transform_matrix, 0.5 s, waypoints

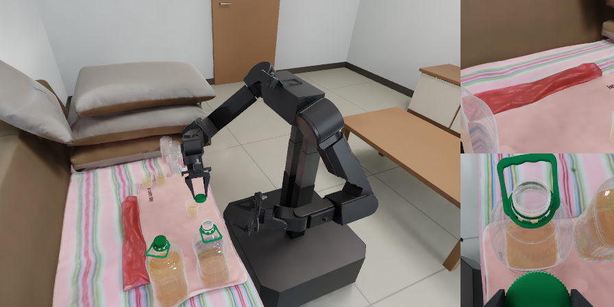R 525 147 335, 7 66 -75, 99 -12 -1, 38. L 410 187 241, 84 -54 -7, -54 -84 -1, 90. Base. Camera 702 874 1018, -30 -77 -56, -93 37 0
right matrix: 0.101 0.992 0.070 0.525 0.741 -0.122 0.660 0.147 0.664 -0.015 -0.748 0.335; gripper: 0.038
left matrix: 0.055 -0.541 0.839 0.410 -0.048 -0.841 -0.539 0.187 0.997 -0.010 -0.072 0.241; gripper: 0.090
base: 0.000 0.000 0.000

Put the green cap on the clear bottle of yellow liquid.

right matrix: 0.073 0.996 0.047 0.518 0.808 -0.087 0.582 0.192 0.584 -0.005 -0.812 0.339; gripper: 0.027
left matrix: 0.016 -0.164 0.986 0.447 -0.018 -0.986 -0.164 0.248 1.000 -0.015 -0.018 0.239; gripper: 0.100
base: 0.000 0.000 0.005
